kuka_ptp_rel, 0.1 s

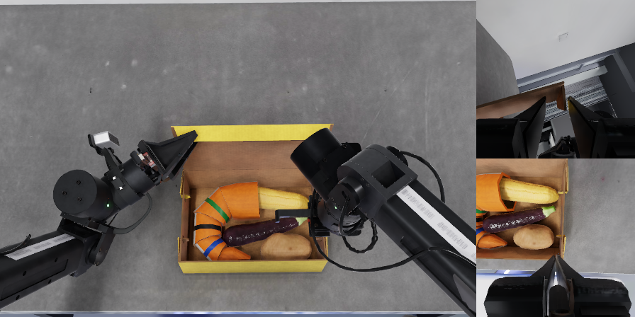R joints 38 86 79 -77 3 35, 221 -143 160, 12 2 -99, 4 -100 -2, 0. L joints -21 86 29 72 34 -81, 331 70 237, 56 -81 19, -32 -1 95, 27. Camera -15 -15 848, 46 2 -89, 2 -100 -1

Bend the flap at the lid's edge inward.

R: PTP_REL {A1 1.33, A2 0.60, A3 2.77, A4 0.30, A5 2.01, A6 0.82}
L: PTP_REL {A1 1.95, A2 -1.80, A3 -1.71, A4 -0.21, A5 1.88, A6 -0.22}
L: GRIP(27.7)
